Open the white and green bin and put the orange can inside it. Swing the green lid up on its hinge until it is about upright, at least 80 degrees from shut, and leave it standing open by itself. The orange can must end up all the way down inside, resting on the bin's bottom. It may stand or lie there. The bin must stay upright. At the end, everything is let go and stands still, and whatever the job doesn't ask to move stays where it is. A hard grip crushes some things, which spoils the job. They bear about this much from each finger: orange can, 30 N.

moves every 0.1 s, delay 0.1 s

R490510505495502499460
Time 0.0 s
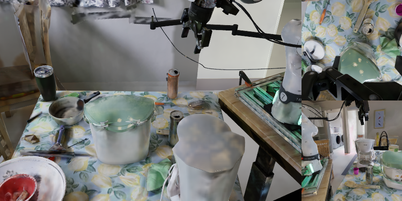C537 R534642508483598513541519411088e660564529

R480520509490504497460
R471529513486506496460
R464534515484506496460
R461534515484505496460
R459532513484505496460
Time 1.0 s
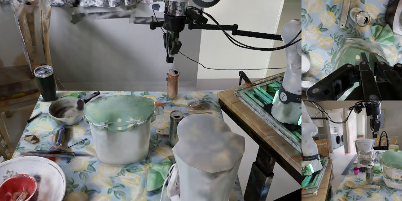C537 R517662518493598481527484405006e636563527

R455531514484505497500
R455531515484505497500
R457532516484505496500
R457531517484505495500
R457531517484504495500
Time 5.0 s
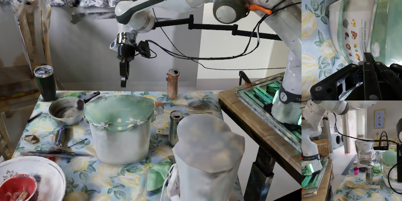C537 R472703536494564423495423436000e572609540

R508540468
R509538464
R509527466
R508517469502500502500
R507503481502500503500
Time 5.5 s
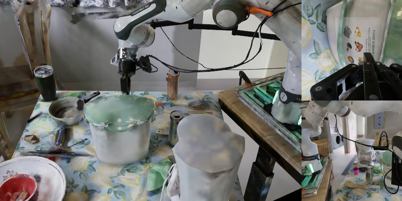C537 R473716523496563422493422438000e570611536

R506493492502500503500
R507482500502500503500
R508475503502500503500
R513456504502500502500
R518441503
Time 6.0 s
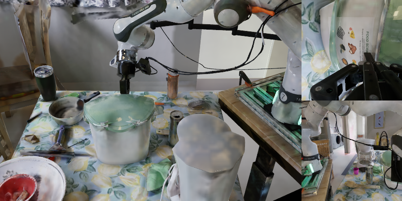C537 R472713520495563422494422437000e571608534

R521427495
R523420486
R523419477
R523421470503499499500
R524427462503499498500
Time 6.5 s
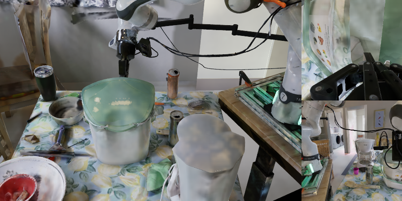C537 R473688517493562422495422438000e579595532

R524432458503499498500
R525439451503499498500
R525444447
R524453445
R523461446
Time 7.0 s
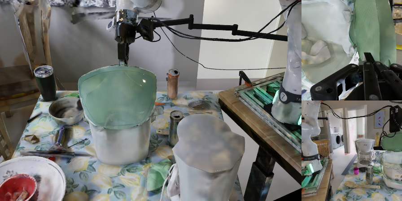C537 R475662500495562422495422438000e589583526

R519476459503501500500
R517488474503501500500
R515497487503501500500
R513501494503501500500
R511502495504501501500
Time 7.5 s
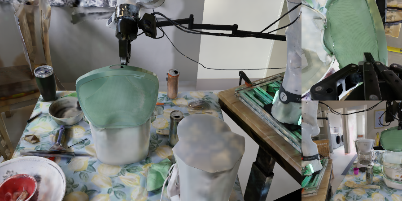C537 R478652485496562422495421438000e595578522

R511501494504501501500
R510500493504501501500
R511499493504501501500
R510500496503501501500
R510501499503501501500
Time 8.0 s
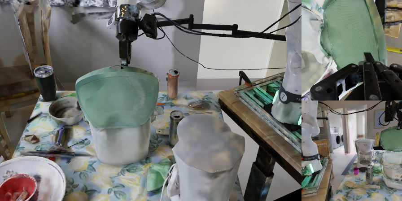C537 R478651483495562422495422438000e596577521

R510502501503501500500
R510502502503501500500
R509503502503501501500
R509503501503501501500
R507502500
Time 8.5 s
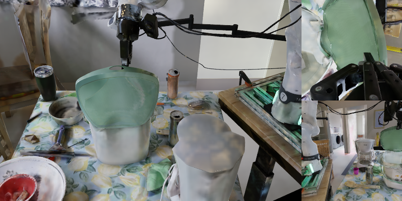C537 R479651483495563422495422437000e597576521

R505501500
R502501501
hold
R498501501
R498501501
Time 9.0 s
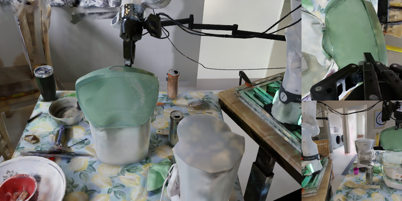C537 R482651483494564424495423436000e600575521

R498501501
R498501500
R498501500
R498501500
R498501500
R498501500
R497502516503499501500
R497502531505498503500
R497502544506497505500
R500502549507496506500
R506503550507496506500
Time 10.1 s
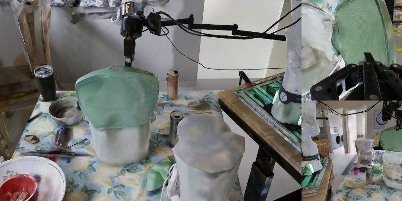C537 R481653491493568427497427432000e600574522

R511504547507495505500
R518505543507495505540
R525506541506495505540
R530508539506495505540
R534509538506496505540
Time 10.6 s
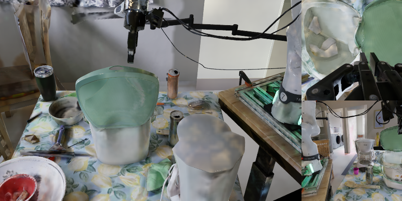C537 R483656509491575434505434425017e602574525

R535510537506496506540
R535511536506496506540
R535511535507496506540
R535511536507497506540
R535511535507497507532
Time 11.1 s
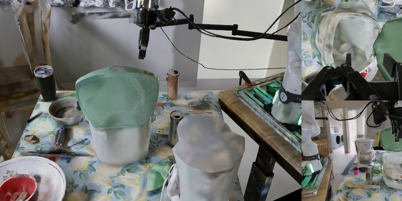C537 R493662524489580441512442420060e608570528

R536511535506497507523
R536511536506497507514
R536511536506496507506
R535511536507496507500
R534511535507496507500
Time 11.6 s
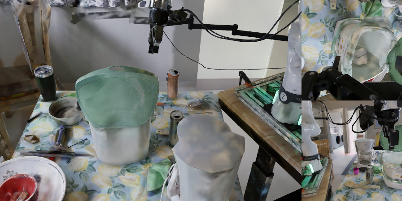C537 R503668539485584448519451415088e615567530

R534511535507497506500
R534510535507497506500
R534510535507497507500
R533510535506496507500
R533511535506496507500
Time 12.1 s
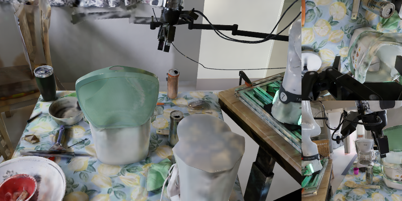C537 R513674554481588456525461412088e621566531

R533511535507496507500
R532511535507497507500
R532511534507497507500
R532510534507497506500
R532510535507496506500
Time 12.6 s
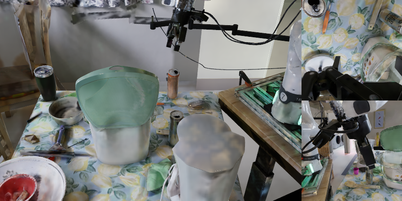C537 R524680569476590463531471409088e626565533

R530513534507496507500
R528516534507496507500
R527519533507496507500
R519526528508496508500
R511530522508497509500
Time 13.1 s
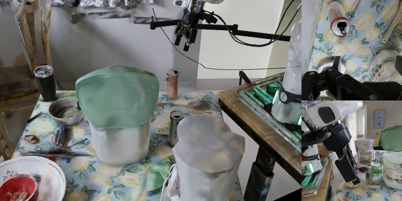C537 R533686581473592470536481409088e628564534

R505532516507497508500
R503530513506497506500
R501524510505498505500
R498519507504499504500
R495515504503499504500
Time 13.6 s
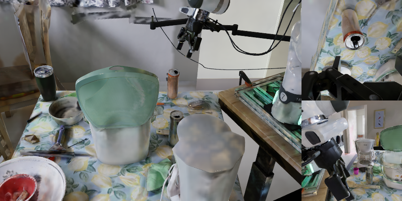C537 R537696588467592477541493409088e624565535

R494513501503499504500
R493512500502500503500
R494511500502500503500
R494511500502500503500
R494511500502500503500
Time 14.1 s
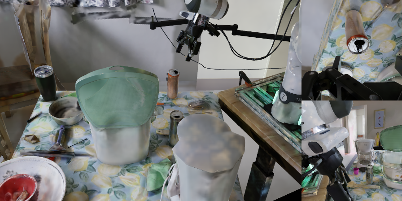C537 R536701589464591480543497410088e620567536

R495509500502500502500
R495506500
R496503500
R496501500
R496501500
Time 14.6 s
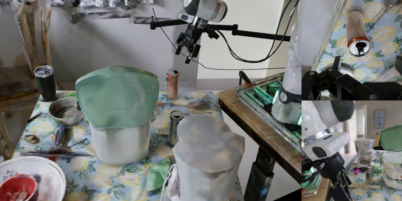C537 R535703589464591482544499410088e618567536

R496501500
R497501500
hold
hold
hold
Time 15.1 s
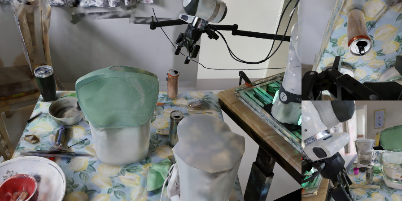C537 R534704588463591482543500410088e617567536

hold
hold
R495514500
R491527499
R489537499
R490535502
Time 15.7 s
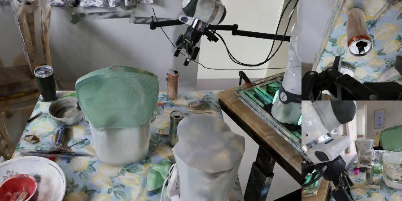C537 R533707587461590482543500410088e615569536

R489532503
R489526504
R489520504
R490516504
R492513504
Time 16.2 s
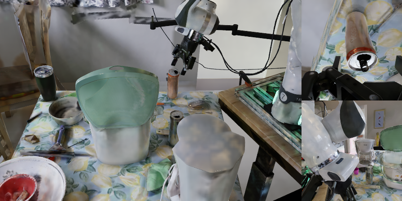C537 R531717586463591482543500410088e605573537

R493511504
R493509503
R493508503
R493508503
R494507503
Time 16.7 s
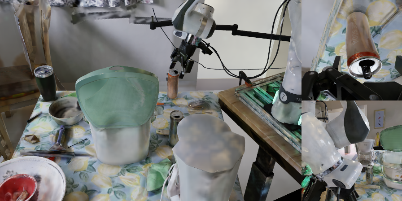C537 R529722585463591482543500410088e600576537

R496504504
R497502505
R497500505
R497499504
R498499504
